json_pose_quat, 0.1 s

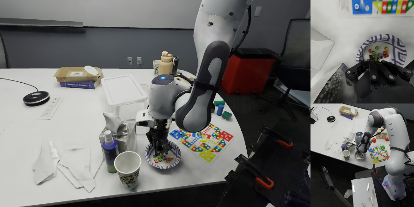R 487 161 17, 0 0 -100, -100 2 0, 0. Camera 167 515 590, 58 -59 -56, -70 -72 4
{"arm": {"position": [0.487, 0.161, 0.017], "rotation": [0.001, -0.701, 0.713, -0.001], "gripper": 0.000}}

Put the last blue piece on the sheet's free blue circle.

{"arm": {"position": [0.487, 0.160, 0.019], "rotation": [0.000, -0.701, 0.713, -0.001]}}
